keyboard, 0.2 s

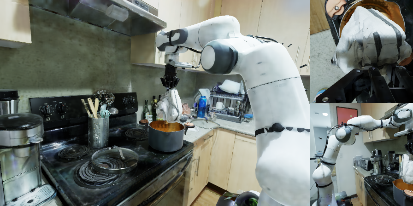R 96 90 940, 1 100 -1, -83 0 -55, 20. Camera 432, 1 17 98, 100 -6 0

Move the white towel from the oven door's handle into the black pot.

> a1 f44 s2 x20
